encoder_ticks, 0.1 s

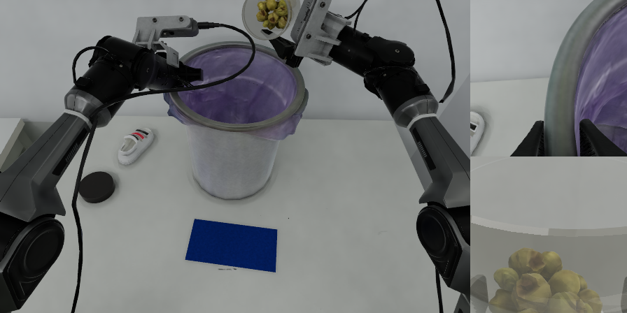R joints 7 118 -118 -90 -39 24, 560 -67 410, 68 73 5, 23 -29 93, 80. L joints -22 111 -113 10 49 -20, 526 132 280, 72 -13 -68, -8 -99 10, 23. Camera -8 16 690, 63 -1 -77, 0 -100 2
2130,3385,710,1029,1607,2324,80,1799,3307,760,2158,2601,1824,23

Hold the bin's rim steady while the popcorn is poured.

2135,3378,724,1033,1618,2022,39,1799,3307,761,2158,2599,1824,0
